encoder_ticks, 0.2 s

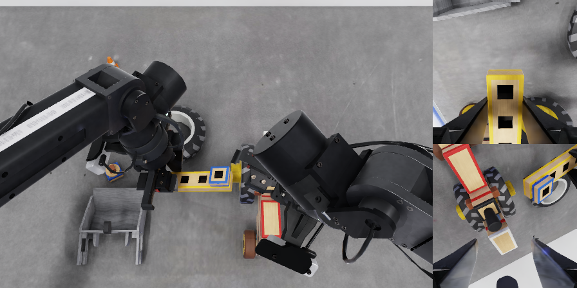R joints 53 78 78 -63 18 -110, 236 -87 230, 52 16 -84, 28 89 35, 52. L joints -33 103 86 -66 13 -118, 280 69 123, -4 -27 -96, 99 -11 -1, 31. Camera -3 2 716, 51 0 -86, 1 -100 1
2651,2930,2936,1335,2258,795,52,1672,3215,3029,1296,2199,710,31

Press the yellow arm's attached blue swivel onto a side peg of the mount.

2589,2940,2962,1345,2151,838,52,1736,3189,3052,1283,2304,720,0
